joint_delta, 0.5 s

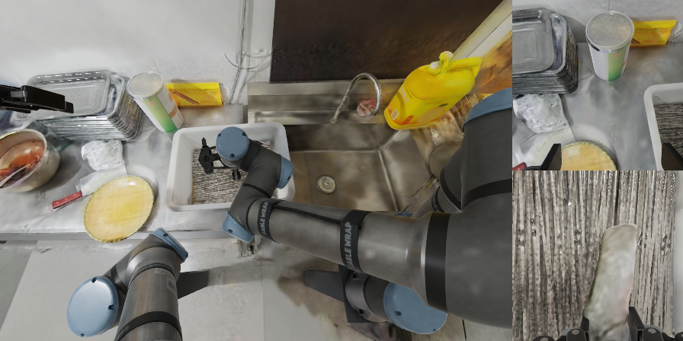R joints -25 -108 -115 -34 76 -37, 426 77 79, 32 10 -94, 93 16 33, 36. L joints -45 -54 -110 -85 70 42, 381 421 427, 49 0 -87, -2 -100 -1, 88. Camera 80 -8 757, 42 0 -91, -1 -100 -1

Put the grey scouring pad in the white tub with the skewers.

R502483500513502507464
